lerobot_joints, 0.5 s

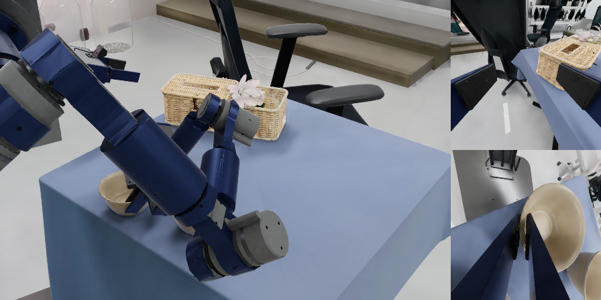R joints -57 74 37 -97 69 92 -116, 216 -56 39, -35 43 -83, 16 90 40, 6. L joints -44 -89 108 -145 32 34 -22, 390 400 120, 93 2 -37, 2 -100 1, 86. Camera -56 -904 715, 42 74 -53, 87 -50 0
{"right_j1.pos": -56.8, "right_j2.pos": 74.1, "right_j3.pos": 36.5, "right_j4.pos": -96.6, "right_j5.pos": 68.9, "right_j6.pos": 92.2, "right_j7.pos": -115.5, "right_grip.pos": 7, "left_j1.pos": -44.5, "left_j2.pos": -89.5, "left_j3.pos": 107.8, "left_j4.pos": -144.6, "left_j5.pos": 32.3, "left_j6.pos": 33.8, "left_j7.pos": -21.7, "left_grip.pos": 100}

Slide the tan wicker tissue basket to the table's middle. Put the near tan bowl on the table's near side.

{"right_j1.pos": -56.9, "right_j2.pos": 74.3, "right_j3.pos": 36.4, "right_j4.pos": -96.1, "right_j5.pos": 68.7, "right_j6.pos": 92.1, "right_j7.pos": -116.1, "right_grip.pos": 48, "left_j1.pos": -44.5, "left_j2.pos": -89.5, "left_j3.pos": 107.8, "left_j4.pos": -144.6, "left_j5.pos": 32.3, "left_j6.pos": 33.8, "left_j7.pos": -21.7, "left_grip.pos": 100}
